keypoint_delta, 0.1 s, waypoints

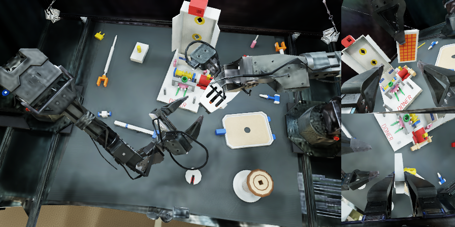R 129 592 293, -13 96 26, 70 -9 70, 18. L 71 626 269, 71 -6 70, 61 54 -57, 66. Camera 802, 1 93 38, 100 -1 0

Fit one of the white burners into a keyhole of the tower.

R497487511505497514481501489 L508490505502496499492496504
